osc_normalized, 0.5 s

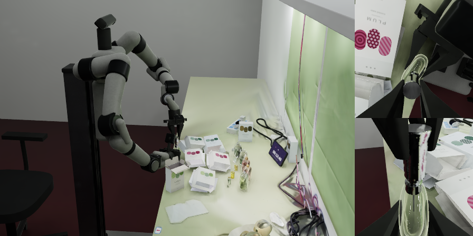R 300 3 33, 27 94 -20, 96 -27 0, 28. L 302 12 108, 12 -32 -94, -95 -32 -1, 18. Camera 471 -1756 857, -9 94 -34, 100 9 0

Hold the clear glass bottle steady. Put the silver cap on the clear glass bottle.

[0.000, 0.000, 0.000, 0.000, 0.000, 0.000, 0.51, 0.001, 0.000, -0.014, 0.000, 0.000, 0.000, 0.76]
